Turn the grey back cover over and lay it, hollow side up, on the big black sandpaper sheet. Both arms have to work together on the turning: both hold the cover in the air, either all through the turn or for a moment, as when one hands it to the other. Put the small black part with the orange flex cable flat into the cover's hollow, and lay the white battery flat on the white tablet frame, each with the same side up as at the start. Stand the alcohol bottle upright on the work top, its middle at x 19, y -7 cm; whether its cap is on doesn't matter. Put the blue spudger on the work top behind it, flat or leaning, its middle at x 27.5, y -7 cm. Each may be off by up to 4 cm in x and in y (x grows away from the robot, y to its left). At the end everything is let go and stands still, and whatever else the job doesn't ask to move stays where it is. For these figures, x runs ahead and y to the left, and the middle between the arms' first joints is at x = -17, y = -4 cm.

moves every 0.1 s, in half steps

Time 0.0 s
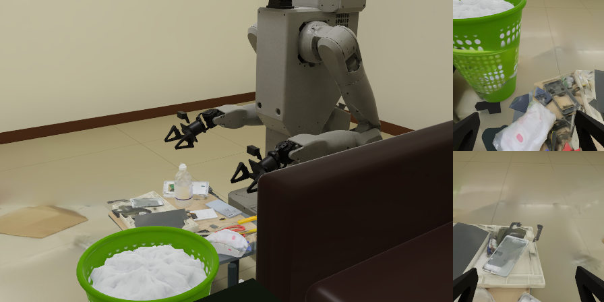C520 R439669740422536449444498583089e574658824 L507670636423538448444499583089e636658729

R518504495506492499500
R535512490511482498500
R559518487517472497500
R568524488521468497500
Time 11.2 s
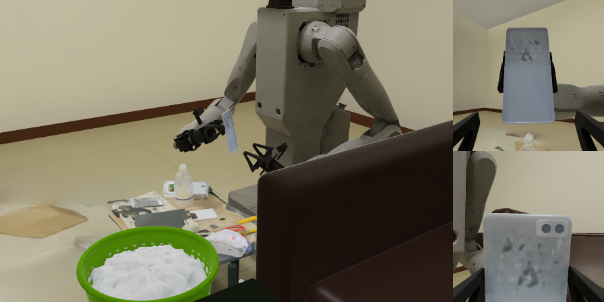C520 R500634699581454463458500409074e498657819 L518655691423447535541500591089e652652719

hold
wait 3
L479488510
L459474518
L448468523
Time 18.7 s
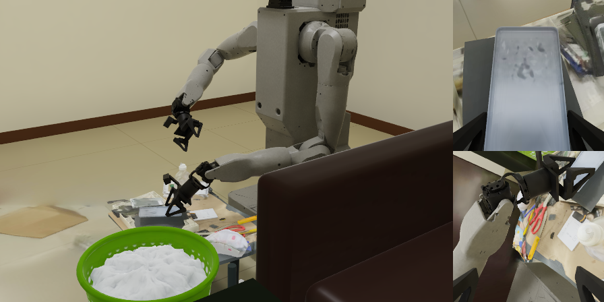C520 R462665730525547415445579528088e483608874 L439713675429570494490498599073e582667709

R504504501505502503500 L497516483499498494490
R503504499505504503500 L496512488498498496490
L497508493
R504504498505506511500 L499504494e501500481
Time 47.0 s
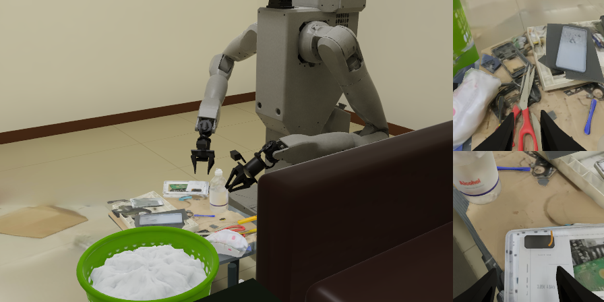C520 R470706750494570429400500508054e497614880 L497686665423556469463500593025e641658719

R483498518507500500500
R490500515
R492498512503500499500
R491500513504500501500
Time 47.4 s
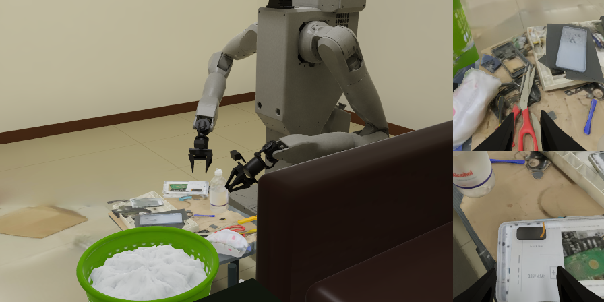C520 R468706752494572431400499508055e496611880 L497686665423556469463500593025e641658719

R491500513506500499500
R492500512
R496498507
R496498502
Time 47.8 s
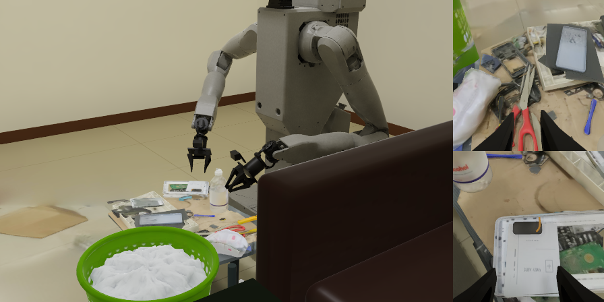C520 R467706754495573432400500508055e495611880 L497686665423556469463500593025e641658719

R500498500
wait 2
R499512480504498501500
R496526459508498498500
R492532437508500498500
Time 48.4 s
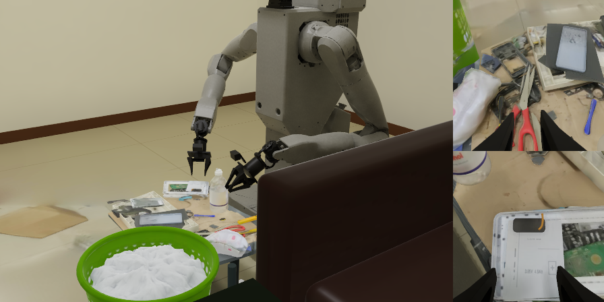C520 R467710751496577437400500506055e496616877 L497686665423556469463500593025e641658719

R489526430506502499500
R488522442506502499500
R491516456504500501500
R493516467
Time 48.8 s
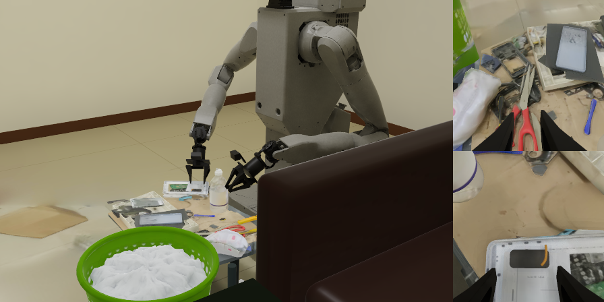C520 R466714741497580440400501507055e497627869 L497686665423556469463500593025e641658719

R494518477503500499500
R495518482
R497514483503500499500
R500512486
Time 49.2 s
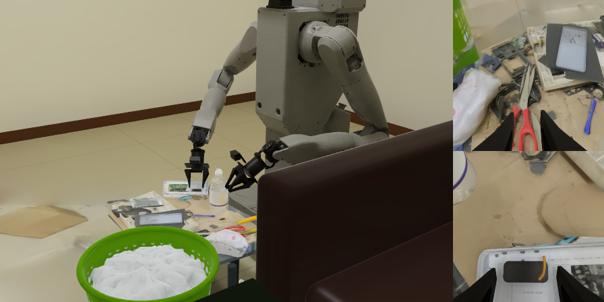C520 R465718738497581441400501507055e497631866 L497686665423556469463500593025e641658719

R499512487
R498508492
R501508496
R499512497
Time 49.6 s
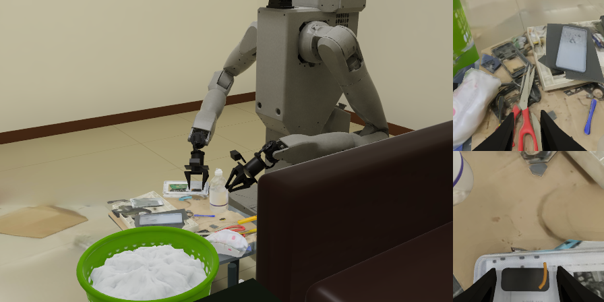C520 R465720737497581442400501507055e497633864 L497686665423556469463500593025e641658719

R498510499
R499504497502500501482
R503504499502500501482
R500504500502500501489
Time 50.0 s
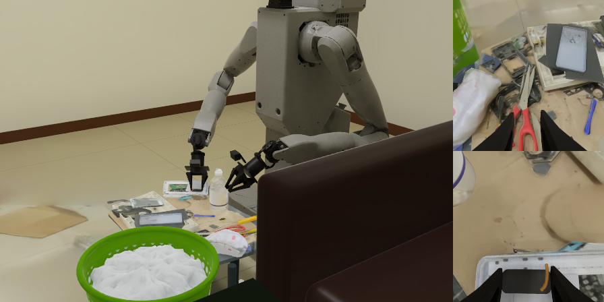C520 R466720737498581441400502506043e497633863 L497686665423556469463500593025e641658719

R496504502502502501494
R496504502502502501494
R496504502502500501494
R496502502502500501504
R496502502
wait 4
R499474502
R498446499
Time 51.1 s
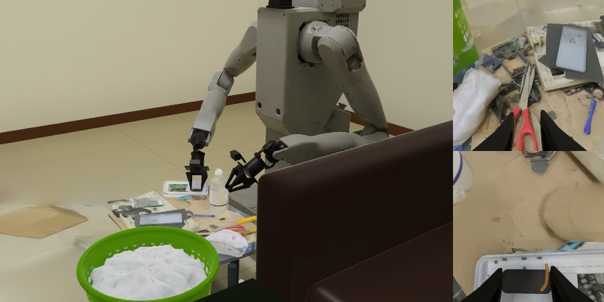C520 R465720737497582443400501507043e497633863 L497686665423556469463500593025e641658719

R490446472
R482454440496496499500
R481466427496496499500
R483470417492494497500
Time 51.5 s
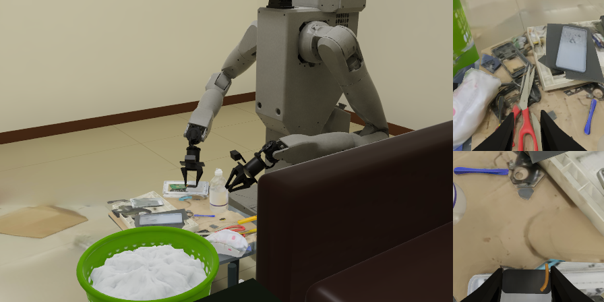C520 R460712729496583444400499506043e493635858 L497686665423556469463500593025e641658719

R481480417495494497500
R475486418497496498500
R485482440494496498500
R488482439494496498500
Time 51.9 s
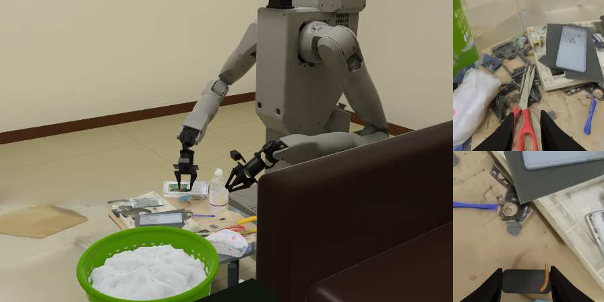C520 R454711717497582443400499505043e490641847 L497686665423556469463500593025e641658719

R486488435497496498500
R481492427498496496500
R490480436492496497500
R487478436494494498500
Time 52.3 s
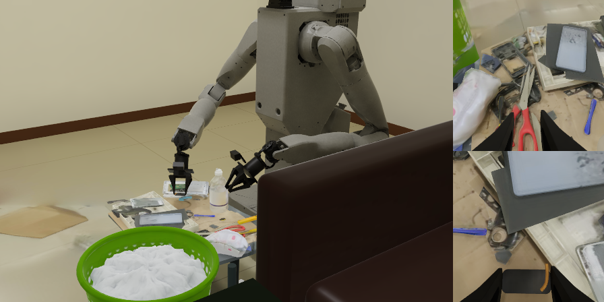C520 R450711706498582443400499504043e486645837 L497686665423556469463500593025e641658719

R485486432497494498500e470506444
R479492423497494498500
R483476436493496500500
R484476437494496498500
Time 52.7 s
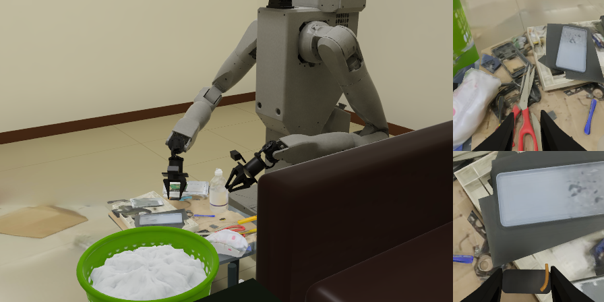C520 R445710696498582443400499501043e481646827 L497686665423556469463500593025e641658719

R485484432495496497500
R481492425497496498500
R492482440494496498500
R493478438495494497500
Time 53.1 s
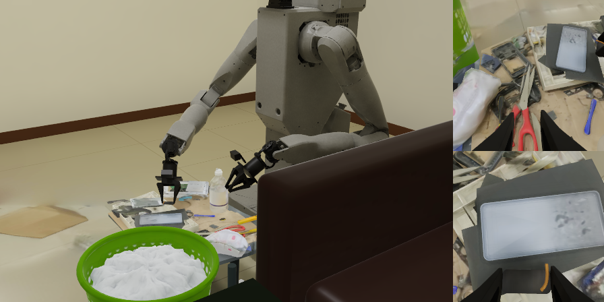C520 R441710685499582443400499500043e478647816 L497686665423556469463500593025e641658719

R491486434495494497500e474492442
R483494436497494498500
R482480440496496499500
R492490454494496498500
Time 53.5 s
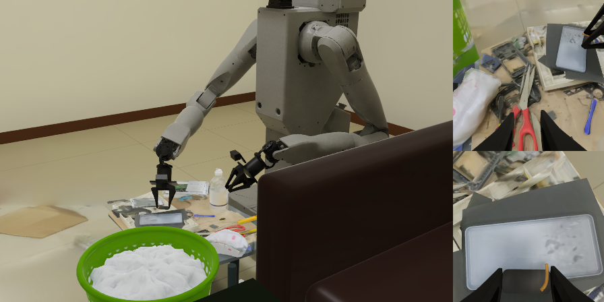C520 R437712678500583445400499499043e474646808 L497686665423556469463500593025e641658719

R504508469495496497500
R509520479
R514520486
R511508483
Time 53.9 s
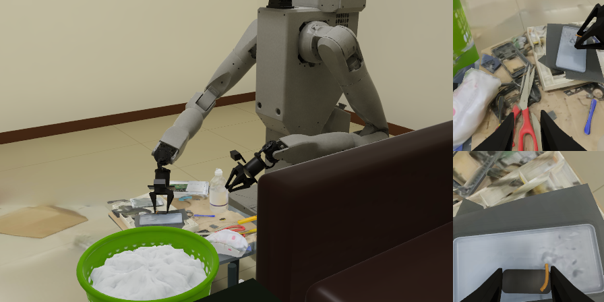C520 R435715674500583444400499499043e474646803 L497686665423556469463500593025e641658719

R511504483495496497500
R512504486
R512502489
R512502489
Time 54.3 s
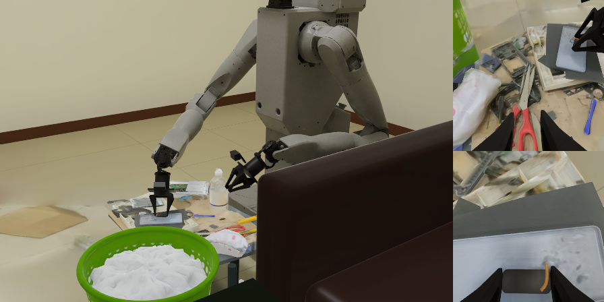C520 R435718673500583444400499499043e475647802 L497686665423556469463500593025e641658719

R512502489
R514498490
R514494490
R513492492
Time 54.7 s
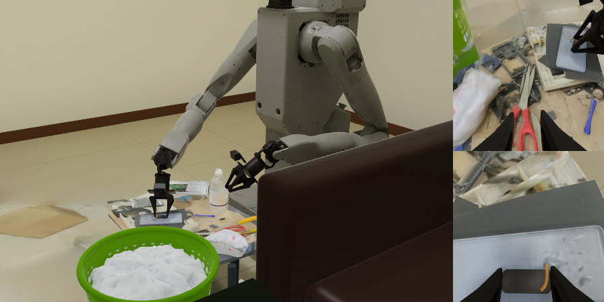C520 R435719673500583444400499499043e475647801 L497686665423556469463500593025e641658719

R513492492
R511492491
R513492492
R510492492
R505496496
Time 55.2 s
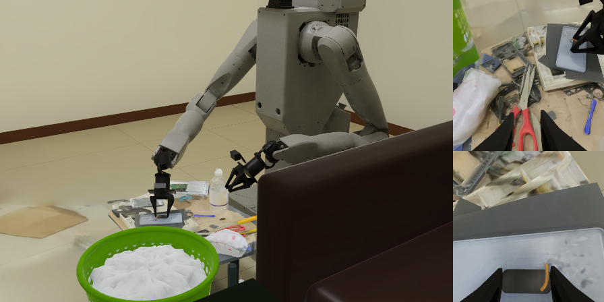C520 R436719673501582443400500498043e475647801 L497686665423556469463500593025e641658719

R504496498
R504498498
hold
hold
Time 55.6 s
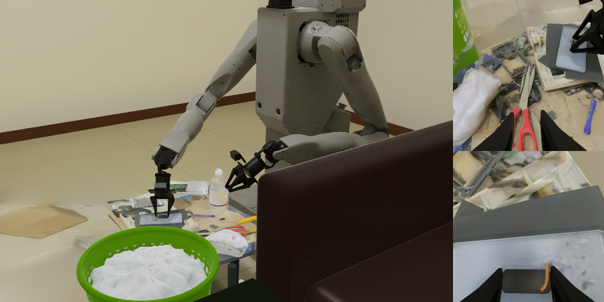C520 R436718672501582443400500497043e475647801 L497686665423556469463500593025e641658719

hold
R500500500500500500514
R500500500500500500514
R500500500500500500510
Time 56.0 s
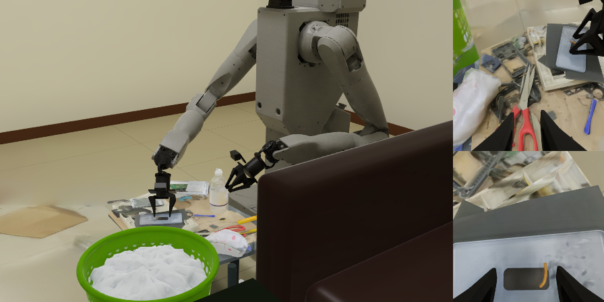C520 R436718672501582443400500497054e475647801 L497686665423556469463500593025e641658719

hold
hold
hold
R499472502500500500535
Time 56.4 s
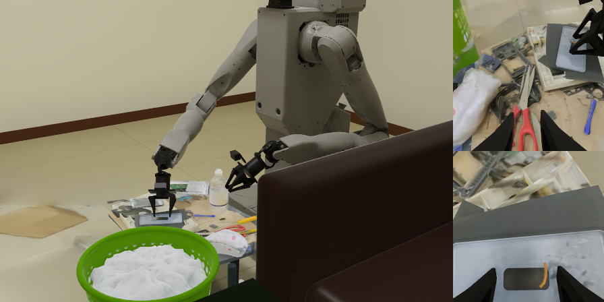C520 R437718672502582443400500497061e475647802 L497686665423556469463500593025e641658719

R499444504500500500535
R499412516500500500522
R488394533501502503505
R483388544
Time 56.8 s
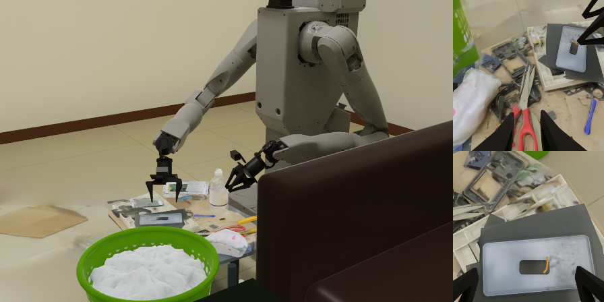C520 R438700674502581442400501497088e472644807 L497686665423556469463500593025e641658719

R486390543
R494436527
R495478511
R495504504
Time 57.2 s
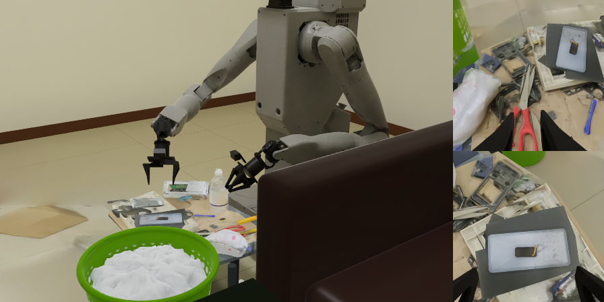C520 R436687678501581441400499497088e469640814 L497686665423556469463500593025e641658719

R501506503
R501506503
R498504503
R498504503
R499504502
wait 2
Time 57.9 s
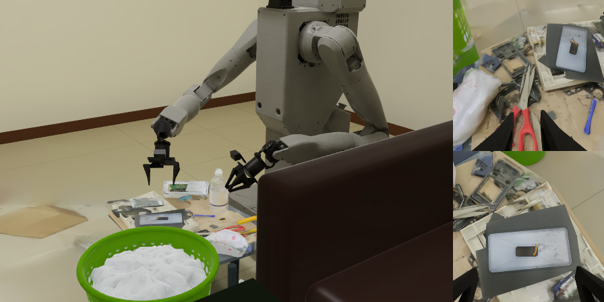C520 R436688679501581442400499497088e469640813 L497686665423556469463500593025e641658719

hold
hold
hold
hold
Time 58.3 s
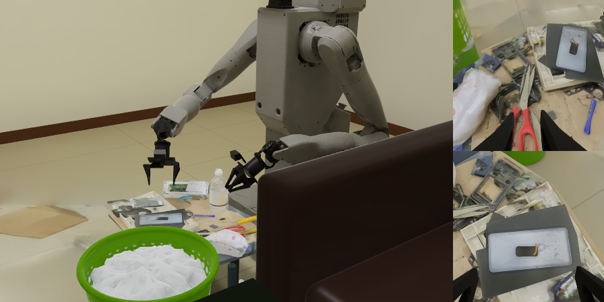C520 R436688679501581442400499497088e469640813 L497686665423556469463500593025e641658719

hold
hold
hold
hold
